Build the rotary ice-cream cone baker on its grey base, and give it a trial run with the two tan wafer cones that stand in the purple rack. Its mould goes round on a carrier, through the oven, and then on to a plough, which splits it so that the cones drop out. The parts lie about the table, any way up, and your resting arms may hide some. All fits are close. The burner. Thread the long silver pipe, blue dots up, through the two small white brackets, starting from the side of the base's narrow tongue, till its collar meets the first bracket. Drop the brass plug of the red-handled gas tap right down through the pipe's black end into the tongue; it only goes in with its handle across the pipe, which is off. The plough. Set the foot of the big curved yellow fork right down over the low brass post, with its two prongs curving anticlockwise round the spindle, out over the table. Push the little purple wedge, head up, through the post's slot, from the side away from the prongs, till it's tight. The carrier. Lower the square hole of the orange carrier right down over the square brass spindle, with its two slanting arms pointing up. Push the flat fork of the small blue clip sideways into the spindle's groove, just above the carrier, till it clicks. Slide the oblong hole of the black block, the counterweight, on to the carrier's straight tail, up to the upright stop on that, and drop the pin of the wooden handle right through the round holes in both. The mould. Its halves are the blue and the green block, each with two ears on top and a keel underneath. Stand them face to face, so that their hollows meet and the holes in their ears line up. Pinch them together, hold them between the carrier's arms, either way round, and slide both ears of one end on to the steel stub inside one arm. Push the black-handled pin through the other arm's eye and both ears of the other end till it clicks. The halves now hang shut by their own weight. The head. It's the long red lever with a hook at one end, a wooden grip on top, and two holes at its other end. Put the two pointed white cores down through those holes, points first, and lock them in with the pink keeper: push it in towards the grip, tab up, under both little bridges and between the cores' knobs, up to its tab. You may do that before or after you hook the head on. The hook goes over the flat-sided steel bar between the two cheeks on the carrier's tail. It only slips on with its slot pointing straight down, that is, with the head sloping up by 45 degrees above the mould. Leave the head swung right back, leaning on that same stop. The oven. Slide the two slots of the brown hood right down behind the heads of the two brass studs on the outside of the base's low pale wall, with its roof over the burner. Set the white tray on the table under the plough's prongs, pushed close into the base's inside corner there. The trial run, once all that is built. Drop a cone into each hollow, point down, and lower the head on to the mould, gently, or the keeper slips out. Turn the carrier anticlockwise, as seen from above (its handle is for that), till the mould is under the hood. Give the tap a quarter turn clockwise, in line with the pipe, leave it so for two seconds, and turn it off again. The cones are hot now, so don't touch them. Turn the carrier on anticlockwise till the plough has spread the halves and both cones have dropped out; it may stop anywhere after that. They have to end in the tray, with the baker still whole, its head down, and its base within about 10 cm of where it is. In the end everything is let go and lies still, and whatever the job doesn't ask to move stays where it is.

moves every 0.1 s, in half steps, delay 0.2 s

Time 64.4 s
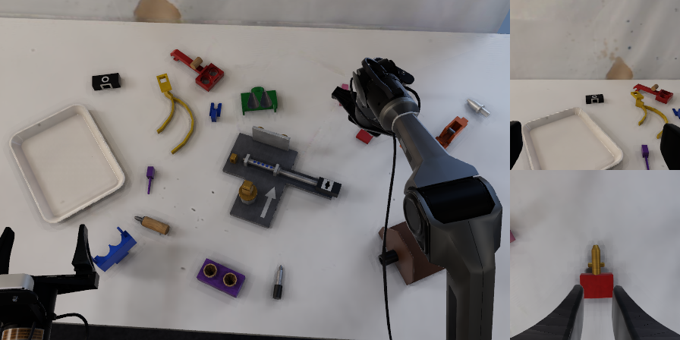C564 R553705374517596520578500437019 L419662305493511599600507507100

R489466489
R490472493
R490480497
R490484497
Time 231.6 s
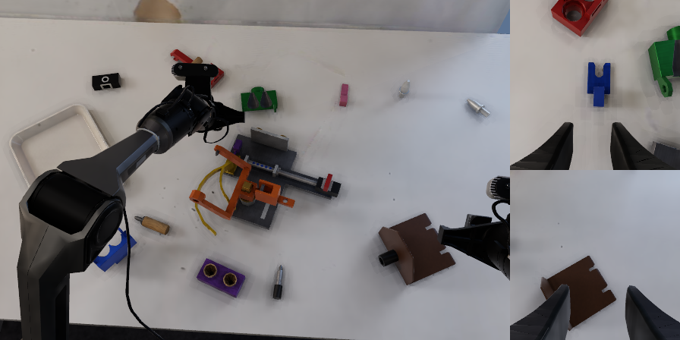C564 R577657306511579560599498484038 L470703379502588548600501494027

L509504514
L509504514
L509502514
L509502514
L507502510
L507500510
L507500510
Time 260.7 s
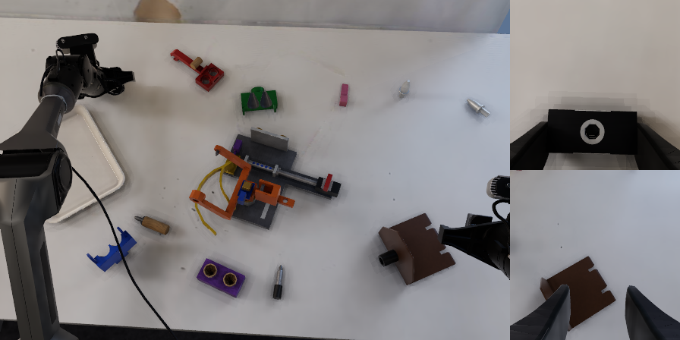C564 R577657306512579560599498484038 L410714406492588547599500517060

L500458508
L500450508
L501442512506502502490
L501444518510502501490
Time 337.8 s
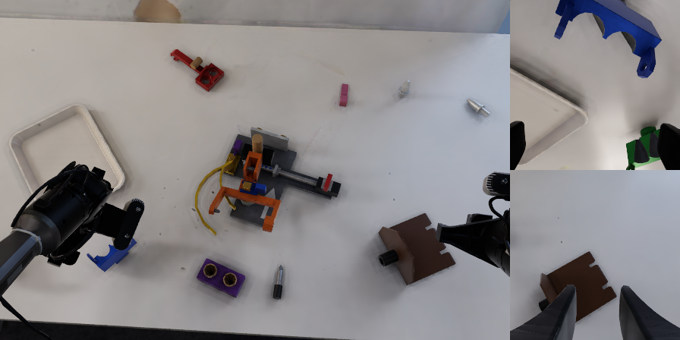C564 R577658306511581557599498484030 L421690316464592515465502406095

R504490498506502500500 L559500473499546486500
R502490498506502500500 L554512465495546488500
R502490498506502500500 L540528462492540492500
R504490498506502500500 L526536465490532495500
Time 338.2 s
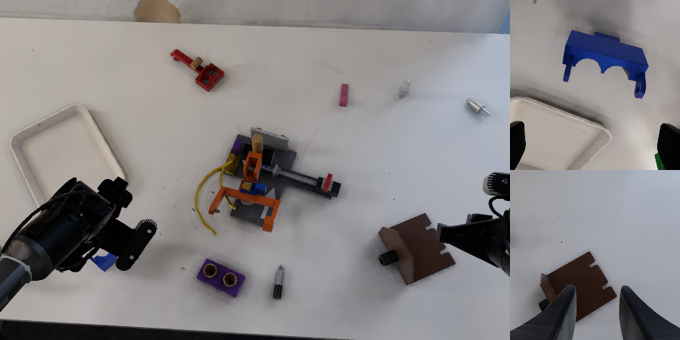C564 R577658306511581557599498484030 L429688312475595522443504418095

R504490498506502500500 L518534471492522496500
R504490498506502500500 L513522483496514496500
R502490498506502500500 L510520495500508496500
R502490498506502500500 L506522502
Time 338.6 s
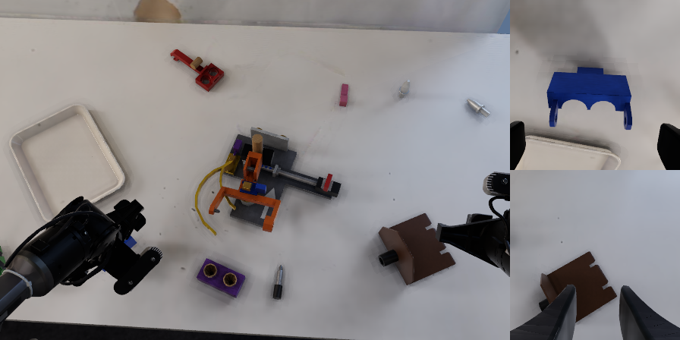C564 R577658306511581557599498484030 L432693306479596519432499427095

R504490498506502500500 L504524504
R504490498506502500500 L500526502
R504490498506502500500 L500522502
R502490498506502500500 L498522502
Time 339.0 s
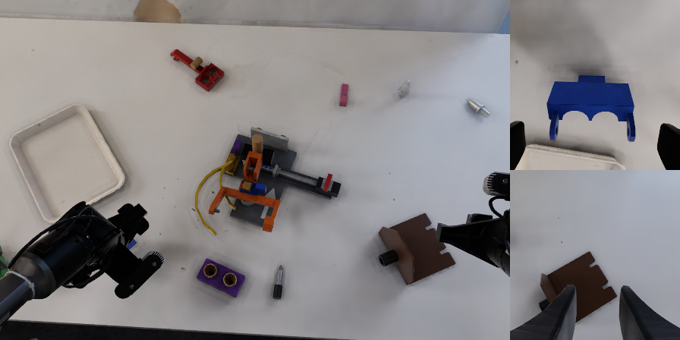C564 R577658306511581557599498484030 L432696306481596520431501428095

R502490498506500500500 L498522504
R502490498506502500500 L498522504
R502492498506502500500 L498516504
R502490498506502500500 L498510502
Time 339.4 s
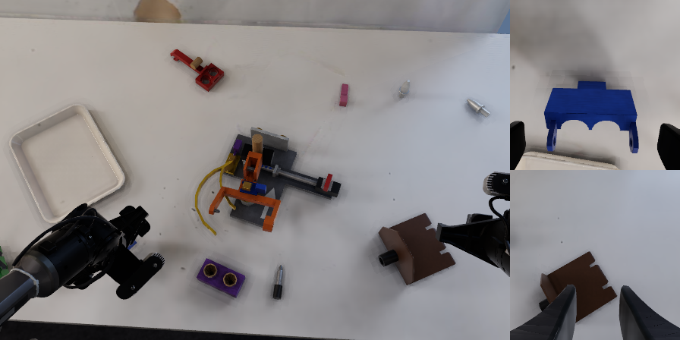C564 R577658306511581557599498484030 L432698307481596519431501428095

R504490498506502500500 L498508502
R504492498506500500500 L498508500
R504490498506500498500 L498506500
R502490498506500500500 L498506500
R502490498506502500500 L498506500
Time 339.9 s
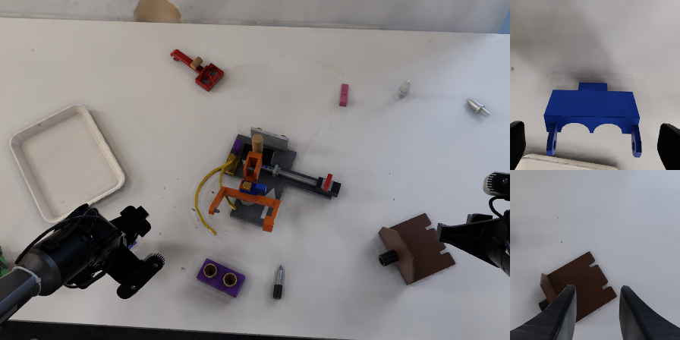C564 R577658306511581557599498484030 L432699307482596519430501428095

R502490498506502500500 L498506500
R502490498506502500500 L498506500
R502490498506502500500 L500504502
R504490498506502500500
R504492498506502500500
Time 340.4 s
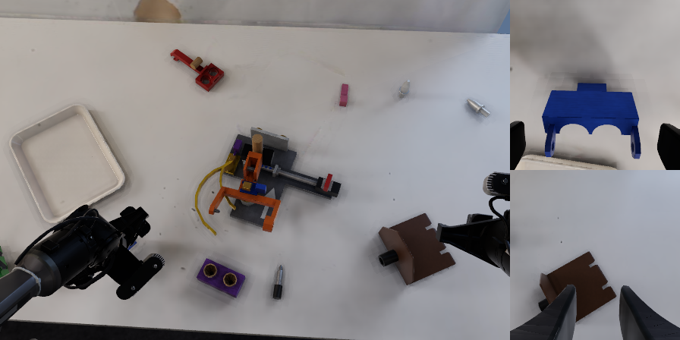C564 R577658306511581557599498484030 L432699307482596520430501428095

R504490498506502500500
R502490498506502500500
R502490498506502500500 L496518504
R502490498506502500500 L493534510
R504492498506502500500 L491544513
R504490498506502500500 L491546513
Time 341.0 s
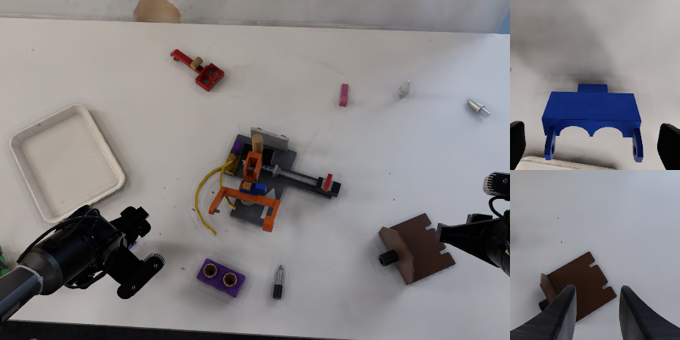C564 R577658306511581557599498484030 L431702307481596519431501428095

R504490498506502500500 L493536510
R502490498506502500500 L494528508
R502490498506500500500 L496520506
R502490498506502500500 L496514504
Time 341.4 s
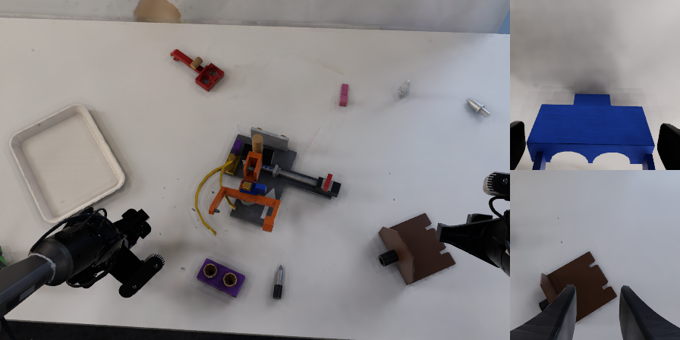C564 R577658306511581557599498484030 L430709309481596519430501428095

R502490498506502500500 L498508500500500500460
R502490498506502500500 L500504500498498500460
R504490498506502500500 L500502498498498500460
R504490498506500500500 L500500498498500500460
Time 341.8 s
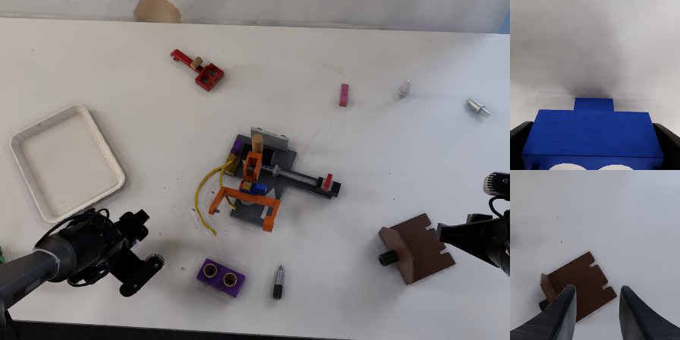C564 R577658306511581557599498484030 L430710310482596520430501428078

R504490498506500498500 L500500500500500500460
R502492498506500500500 L500500500500500500460
R502490498506502500500 L500478500
R502490498506502500500 L500454498
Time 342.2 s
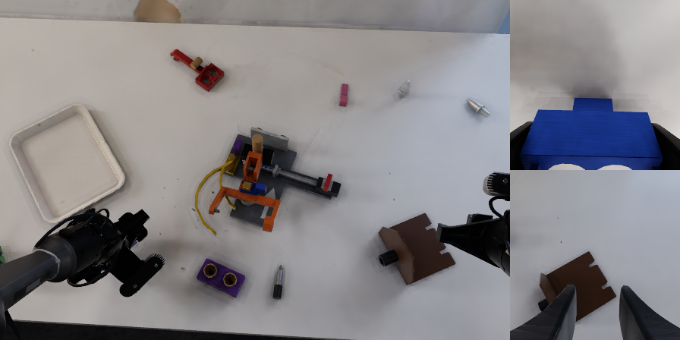C564 R577658306511581557599498484030 L430710310482596520430501428078

R502490498506502500500 L500444500
R502490498506502500500 L502444502
R502490498506502500500 L504462504
R504490498506502500500 L504476504
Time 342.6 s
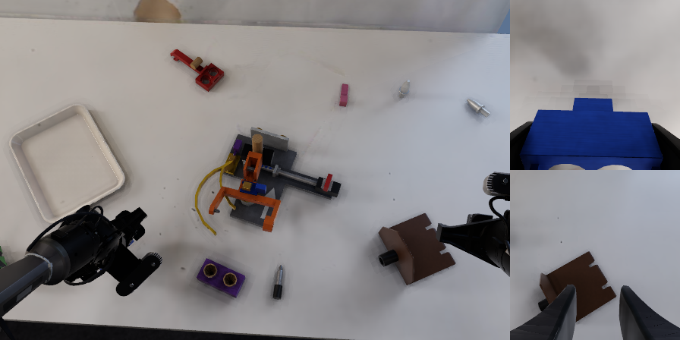C564 R577658306511581557599498484030 L429705309481596519430500428078

R504490498506502500500 L504484506
R504490498506502500500 L504486506
R502490498506502500500 L504486506
R502490498506502500500 L504486506
